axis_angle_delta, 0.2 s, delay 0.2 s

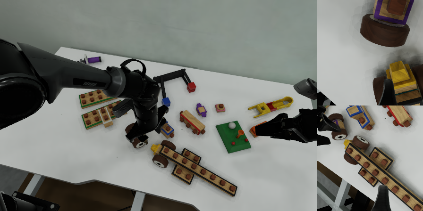R 288 -234 224, 14 63 -77, 34 -76 -56, 61. L 283 58 93, -3 -8 -100, 83 -56 2, 45. Camera 21 -22 643, 56 12 -82, 21 -98 0

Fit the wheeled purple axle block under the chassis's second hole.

right position: 0.0 0.0 0.0; rotation: 0.18 0.98 0.00 0.1; gripper: 6.1
left position: 1.3 4.2 -1.2; rotation: 0.31 -0.15 -0.94 10.8; gripper: 4.6
